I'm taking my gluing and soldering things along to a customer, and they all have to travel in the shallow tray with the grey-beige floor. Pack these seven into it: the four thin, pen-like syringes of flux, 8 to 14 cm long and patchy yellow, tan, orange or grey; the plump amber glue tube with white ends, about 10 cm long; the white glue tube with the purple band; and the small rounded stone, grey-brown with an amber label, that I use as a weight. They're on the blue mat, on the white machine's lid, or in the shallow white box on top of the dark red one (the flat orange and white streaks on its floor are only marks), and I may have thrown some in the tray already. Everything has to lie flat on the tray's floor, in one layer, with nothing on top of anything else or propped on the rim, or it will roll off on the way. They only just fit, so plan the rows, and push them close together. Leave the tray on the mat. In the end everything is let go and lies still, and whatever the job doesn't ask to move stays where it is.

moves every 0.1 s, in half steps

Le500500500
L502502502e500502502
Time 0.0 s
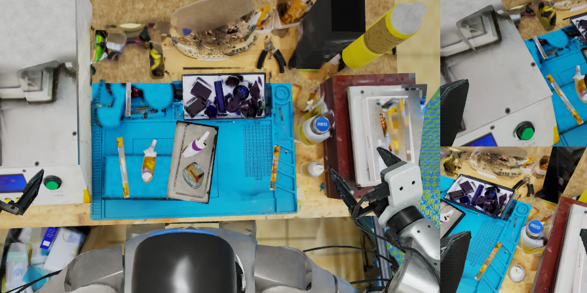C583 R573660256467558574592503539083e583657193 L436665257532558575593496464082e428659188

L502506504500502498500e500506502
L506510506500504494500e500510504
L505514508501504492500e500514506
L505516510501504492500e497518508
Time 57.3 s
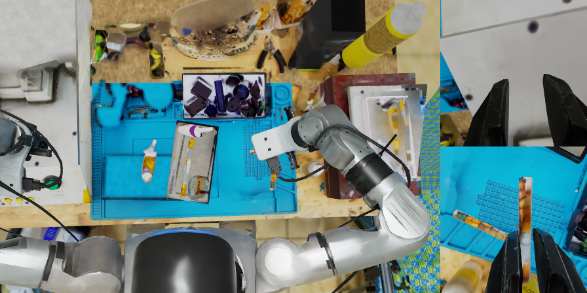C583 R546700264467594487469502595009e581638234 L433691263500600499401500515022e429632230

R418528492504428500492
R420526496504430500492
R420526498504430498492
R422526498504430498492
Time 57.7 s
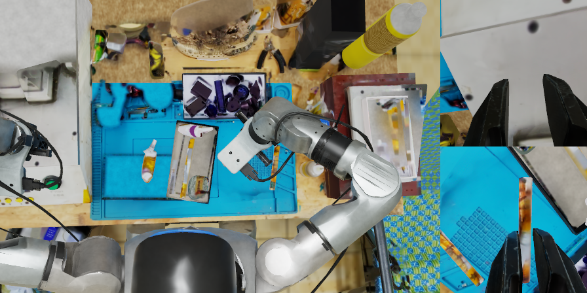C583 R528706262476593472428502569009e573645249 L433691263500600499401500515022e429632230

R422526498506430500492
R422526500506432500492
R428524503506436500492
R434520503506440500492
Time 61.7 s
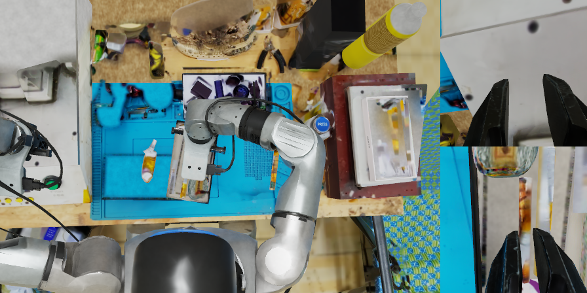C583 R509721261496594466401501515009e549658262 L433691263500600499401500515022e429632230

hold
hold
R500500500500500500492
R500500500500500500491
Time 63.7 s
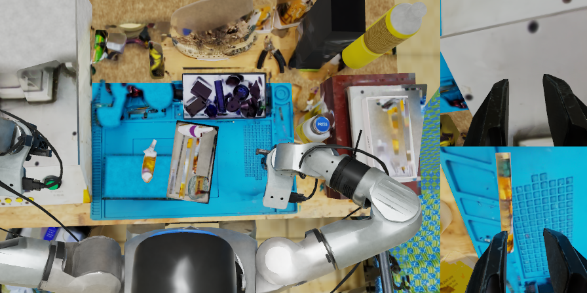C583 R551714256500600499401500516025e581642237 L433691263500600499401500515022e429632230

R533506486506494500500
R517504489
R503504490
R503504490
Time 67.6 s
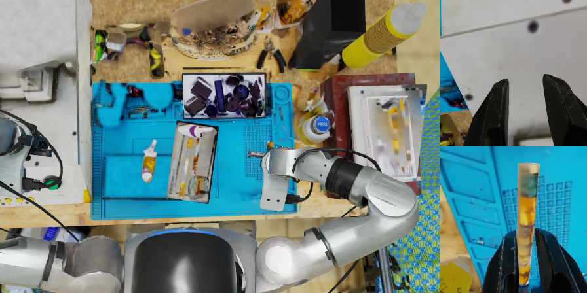C583 R548716256502600501401502512012e580643239 L433691263500600499401500515022e429632230

R369484505
R375482509
R375484511500506500490
R375486513500506500490
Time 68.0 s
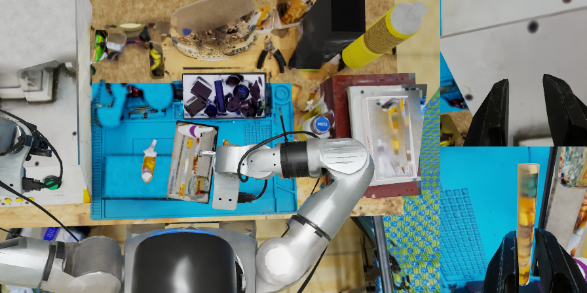C583 R521714256500600499400500509012e564651256 L433691263500600499401500515022e429632230

R386494518502508500490
R396500519502508500490
R420504518502508500490
R437504517502506500490
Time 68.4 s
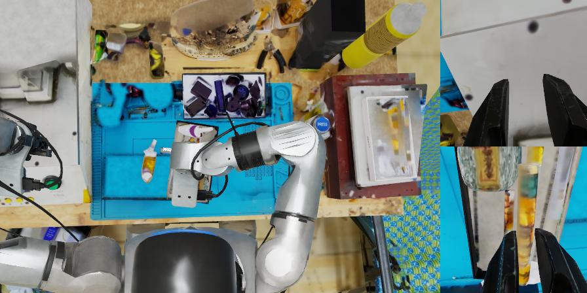C583 R504715258501600500401501511012e547655263 L433691263500600499401500515022e429632230

R465500514
R481496509e484490503
R494492506e496488502
R494494502
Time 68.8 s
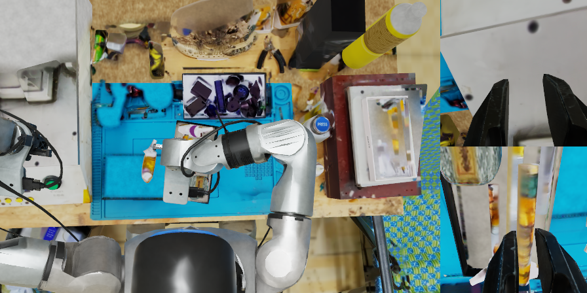C583 R501715259502600500401502512012e544655263 L433691263500600499401500515022e429632230

R494496500
R494496500
R494496502
R496496500
R496496500
hold
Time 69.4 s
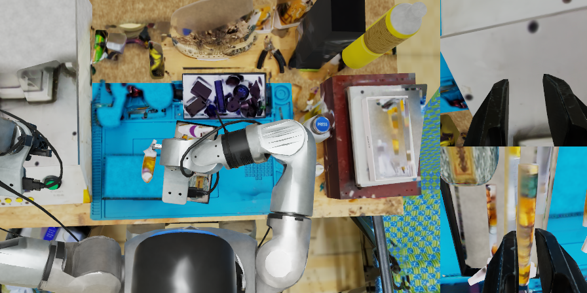C583 R501715259501600500401501512012e544655263 L433691263500600499401500515022e429632230

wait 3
R500510498
R498518498502502502490
R500522498
R502522500
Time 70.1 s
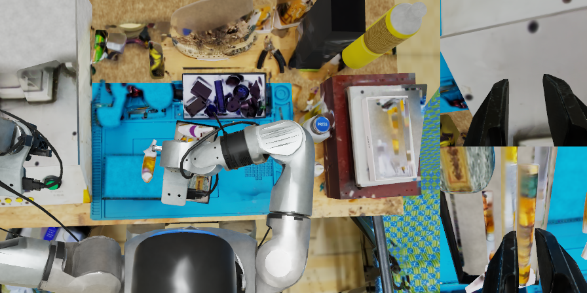C583 R500716258500600500401500513012e543656263 L433691263500600499401500515022e429632230

R502520500
R502514502
R504514502
R502516502
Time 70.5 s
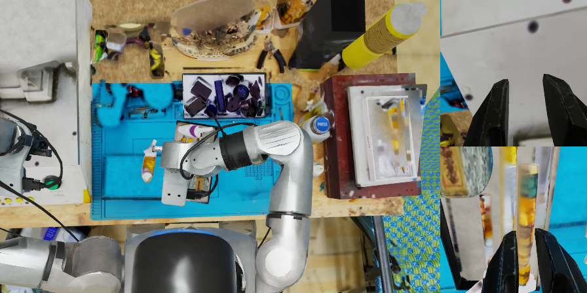C583 R500718258500600500401500513012e543657263 L433691263500600499401500515022e429632230

R502518502
R502514502
R504508502
R504506500
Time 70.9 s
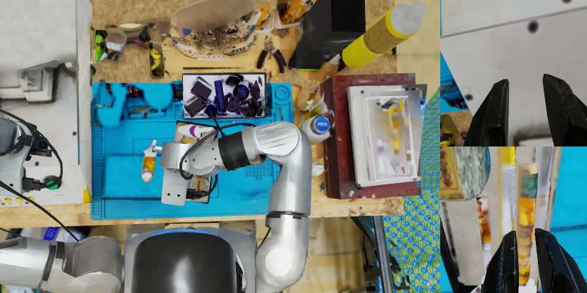C583 R500720258500600500401500514012e542658263 L433691263500600499401500515022e429632230

R504504500
R504504500
R504504500
R502504502
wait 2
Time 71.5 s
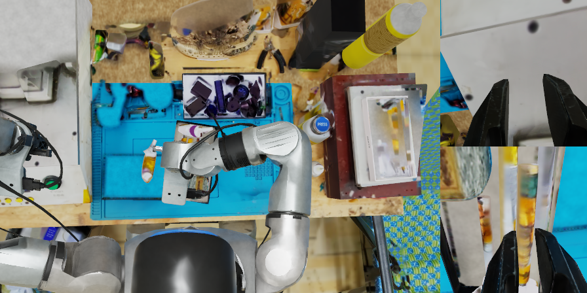C583 R500721258500600501401500514012e543658263 L433691263500600499401500515022e429632230

hold
hold
R500500500500500500514
hold
hold
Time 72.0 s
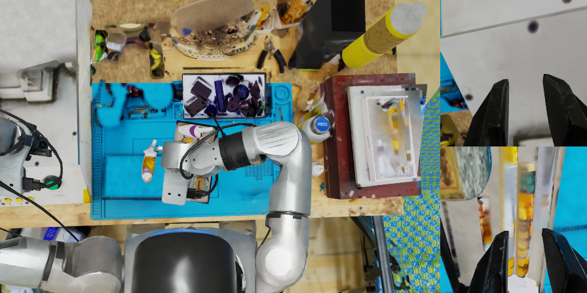C583 R500721258500600501401500514024e543658263 L433691263500600499401500515022e429632230

R500500498500500500492
R500500498500500500491
R500500500500500500494
hold
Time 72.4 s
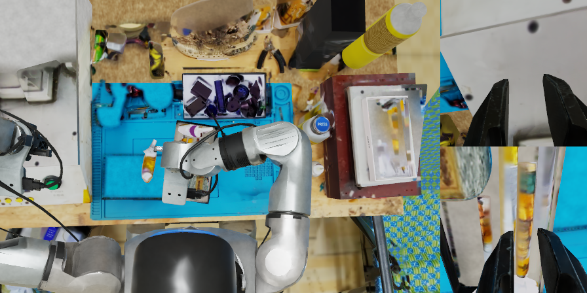C583 R500721258500600501401500514016e543658263 L433691263500600499401500515022e429632230

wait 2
R500488500
R500474498
R482460501500502500506
R464452505500504500506
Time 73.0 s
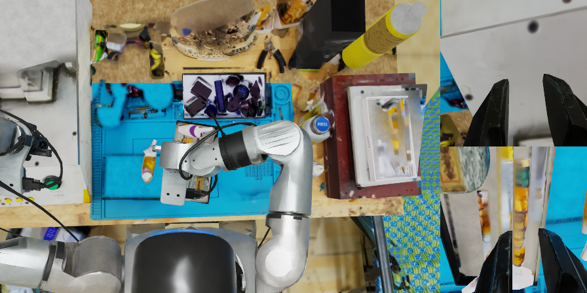C583 R498716259500600502401499513019e541657263 L433691263500600499401500515022e429632230

R435466509498508500517
R417482514498512500514
R425494517498514500514
R442496520500514498508e441488490
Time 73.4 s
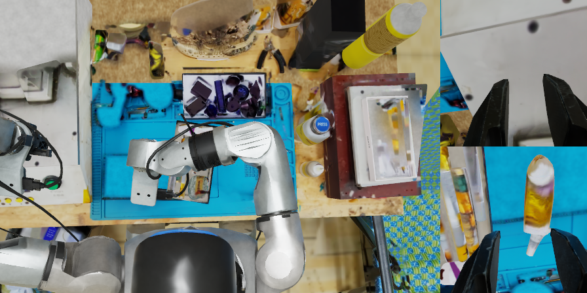C583 R485714259500600501401500517039e530656262 L433691263500600499401500515022e429632230

R469496514500510500500e466486494
R487498507
R502500504
R502498506
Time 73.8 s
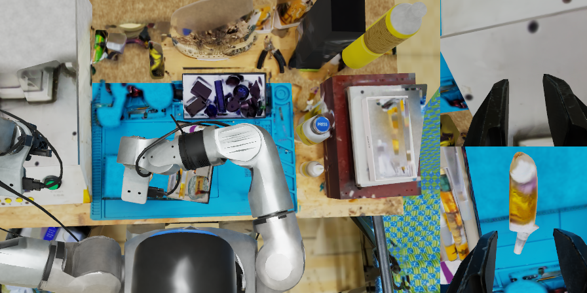C583 R483714260500600501402500519041e526655262 L433691263500600499401500515022e429632230

R500498506
R500498504
R500498504
hold
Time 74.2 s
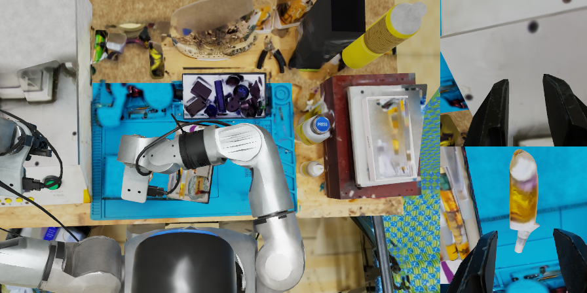C583 R483714260500600500402500520041e526655262 L433691263500600499401500515022e429632230

hold
R500520502
R500542502
R500548502
R500540502
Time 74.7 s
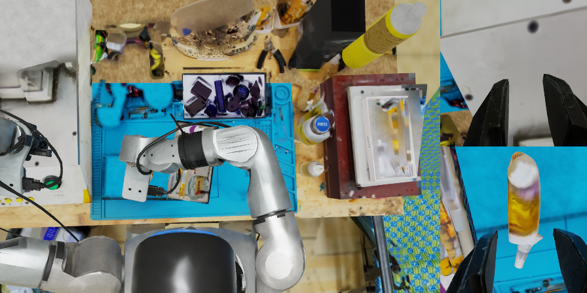C583 R483719260500600499402500521041e526658261 L433691263500600499401500515022e429632230

R500526502
R502520500
R500512498502500500490
R500508496502500500490
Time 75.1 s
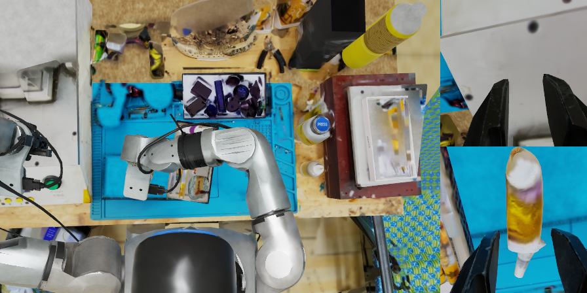C583 R483722261500600500402500522035e526659261 L433691263500600499401500515022e429632230

R500504496500500500494
R500504496
R500504494
R500504496
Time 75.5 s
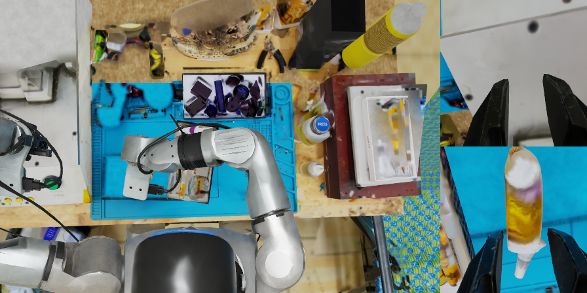C583 R483722261500600500403500522032e526659261 L433691263500600499401500515022e429632230

R500502498500498500485
R500502498500498500485
R500502498500498500491
R500500498500498500492
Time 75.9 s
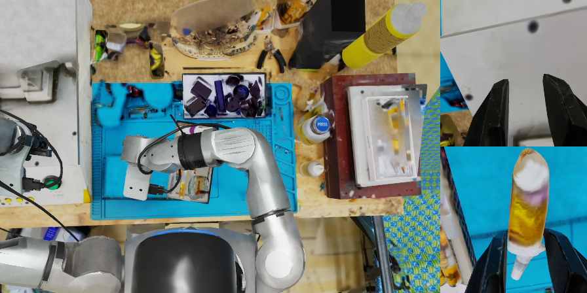C583 R483722261500600500402500522026e526660261 L433691263500600499401500515022e429632230

R500500498500500500492
hold
hold
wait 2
R500486500
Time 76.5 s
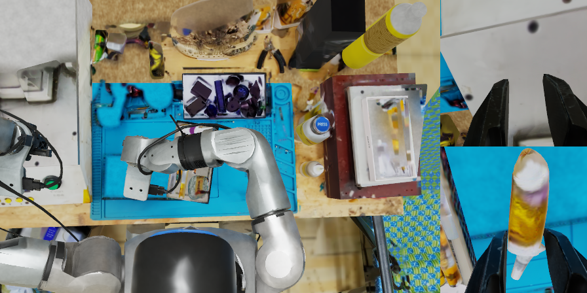C583 R483722261500600501402500522026e526659261 L433691263500600499401500515022e429632230

R500472500
R522454504
R545442509
R585450512
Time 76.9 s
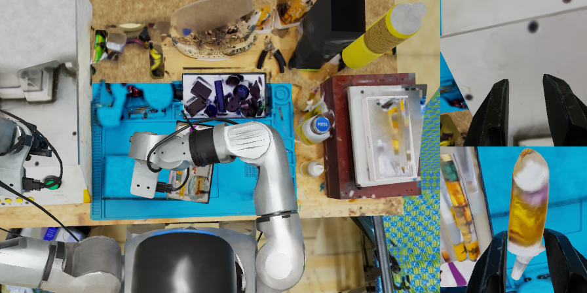C583 R489716263500600502403500522026e533655263 L433691263500600499401500515022e429632230

R608460508
R612476504
R606488502
R580498500498494500490
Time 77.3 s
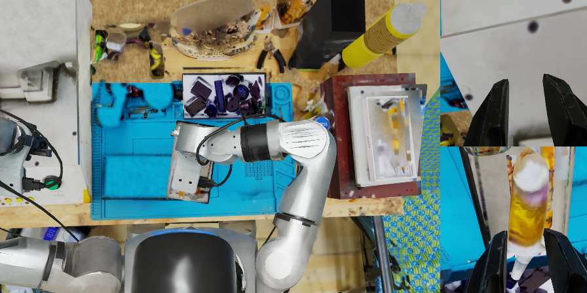C583 R510712265501600500403501524026e551650262 L433691263500600499401500515022e429632230

R562502504
R530502502
R514500503
hold
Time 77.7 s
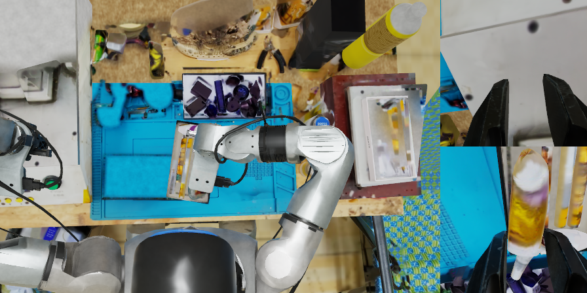C583 R515712265501600499402501522025e557649260 L433691263500600499401500515022e429632230

hold
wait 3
R500514502502490500490
R500526504502484500490
R500530504502482500490
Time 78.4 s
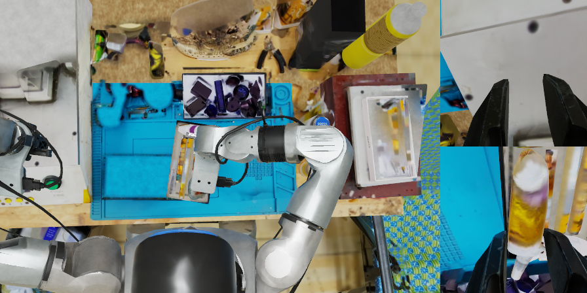C583 R515714264500600500401500516025e557650260 L433691263500600499401500515022e429632230

R502526504502490500490
R500522502
R500520502
R500518502
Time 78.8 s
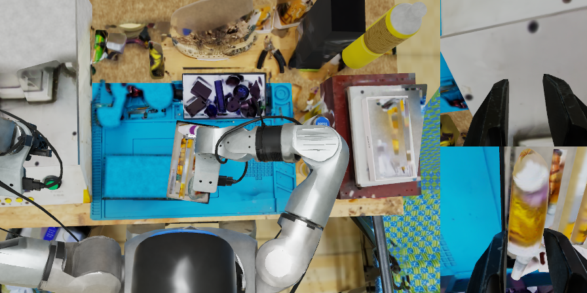C583 R515718265500600501401499513025e556652261 L433691263500600499401500515022e429632230

R502512502
R500512502
R500512500
R500514500
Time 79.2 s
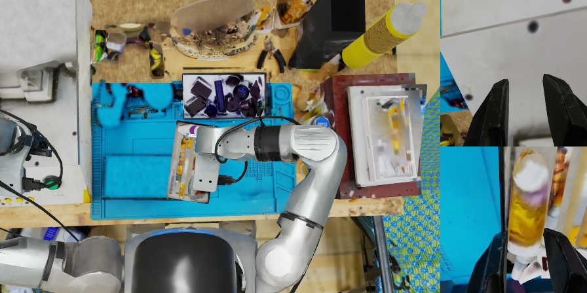C583 R515720265500600501401500513025e556653261 L433691263500600499401500515022e429632230

R500510502
R500506502
hold
hold
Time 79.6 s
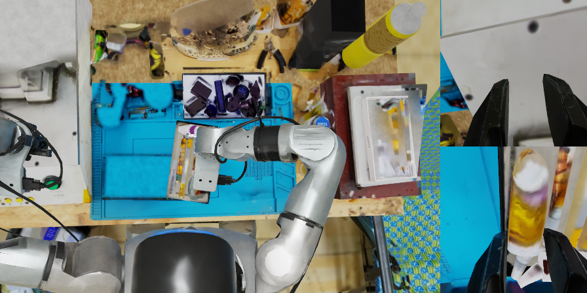C583 R515721265500600501401500513025e556653261 L433691263500600499401500515022e429632230

hold
R500500500498500500514
R500500500500500500512
R500500500500500500509
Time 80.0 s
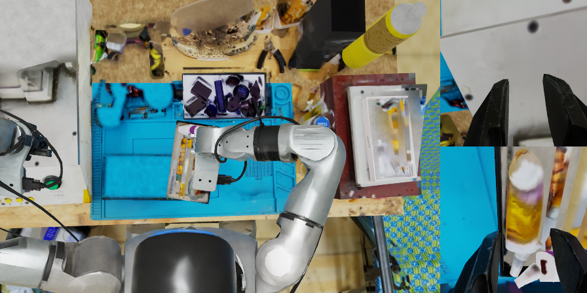C583 R515721265499600501401499513036e556653261 L433691263500600499401500515022e429632230

hold
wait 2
R502486498
R500472498
R508448499
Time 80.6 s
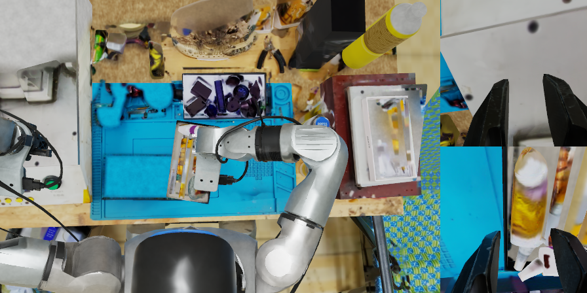C583 R516718265500600502401500512037e557651260 L433691263500600499401500515022e429632230

R514432497
R555430490
R584434480
R596442475496496502500
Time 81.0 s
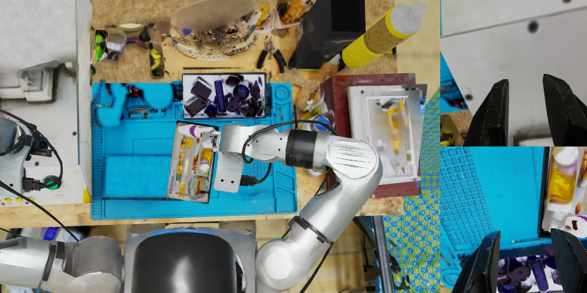C583 R528707265500600503401500516037e567643253 L433691263500600499401500515022e429632230

R584448474496492502500
R566460479496492502500
R551470484496494502500
R525484490496494502500
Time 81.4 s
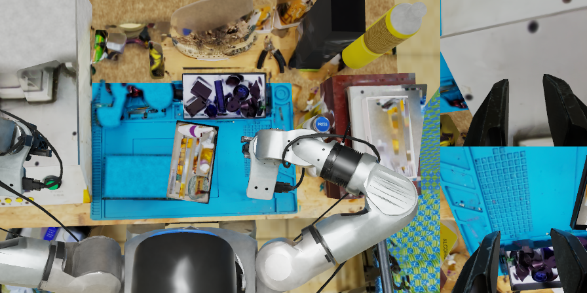C583 R540700262500600501401500513037e577637242 L433691263500600499401500515022e429632230

R506492494
hold
R498498502
hold
hold
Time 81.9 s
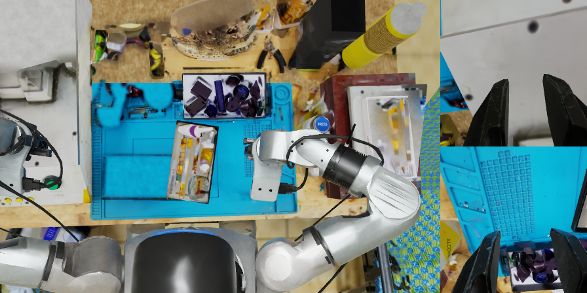C583 R540700261500600500401500511037e577637241 L433691263500600499401500515022e429632230

hold
hold
hold
hold
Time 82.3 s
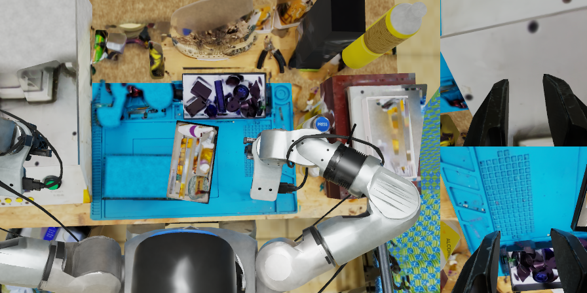C583 R540699262500600500401500512037e577637241 L433691263500600499401500515022e429632230

hold
hold
hold
hold
